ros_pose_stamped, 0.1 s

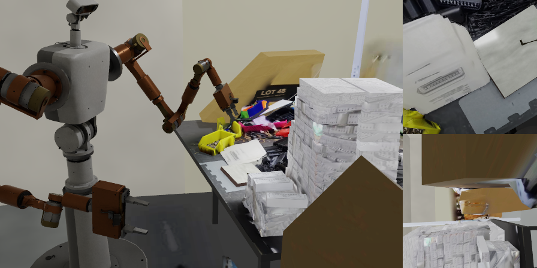R 492 -475 231, 100 -3 -8, -8 0 -100, 84. L 582 466 253, 48 1 -88, 2 -100 0, 84. Base. Camera 918 -1469 876, -23 91 -34, 97 25 0
right_pose: {position: {x: 0.4916, y: -0.4753, z: 0.2309}, orientation: {x: -0.515, y: 0.526, z: -0.487, w: 0.470}}
right_gripper: {position: 0.0838}
left_pose: {position: {x: 0.5817, y: 0.4657, z: 0.2528}, orientation: {x: -0.968, y: -0.010, z: -0.250, w: 0.005}}
left_gripper: {position: 0.0839}
base: {forward: 0.0000, left: 0.0000, turn_left: 0.000}

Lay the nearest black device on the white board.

right_pose: {position: {x: 0.4916, y: -0.4755, z: 0.2307}, orientation: {x: -0.515, y: 0.527, z: -0.487, w: 0.470}}
left_pose: {position: {x: 0.5817, y: 0.4659, z: 0.2528}, orientation: {x: -0.968, y: -0.011, z: -0.250, w: 0.004}}
base: {forward: 0.0097, left: -0.0025, turn_left: -0.019}
